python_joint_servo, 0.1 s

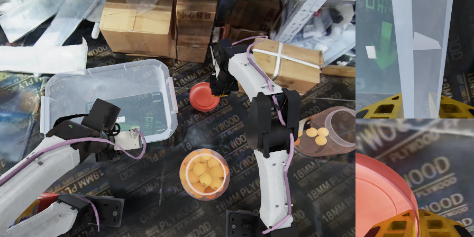R joints 16 154 126 -66 0 7, 463 -139 109, -8 -2 -100, 15 -99 1, 2. L joints -16 79 40 -46 -1 59, 208 215 209, 8 0 -100, -96 -26 -8, 22. Camera 142 0 844, 26 3 -96, 10 -100 0
right.servo_j([0.277, 2.692, 2.191, -1.150, 0.002, 0.129])
right.gripper.move(0.002)
left.servo_j([-0.281, 1.374, 0.690, -0.807, -0.025, 1.027])
left.gripper.move(0.022)

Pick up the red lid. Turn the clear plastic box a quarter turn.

right.servo_j([0.269, 2.516, 2.077, -1.127, 0.003, 0.163])
right.gripper.move(0.000)
left.servo_j([-0.277, 1.368, 0.687, -0.825, -0.040, 0.868])
left.gripper.move(0.000)
